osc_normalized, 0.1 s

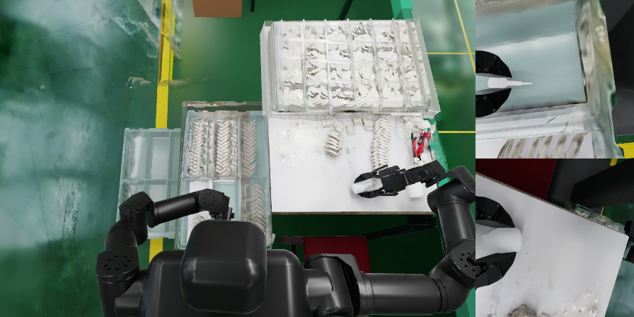R 316 -463 448, -1 54 -84, 94 28 17, 34. L 257 30 105, 0 1 -100, 15 99 1, 15. Camera 60 -18 1526, 32 -1 -95, 0 -100 1

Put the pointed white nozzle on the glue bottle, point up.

[0.032, 0.046, 0.006, -0.128, -0.081, 0.146, 1.00, 0.007, -0.006, 0.101, -0.005, 0.001, 0.005, 1.00]
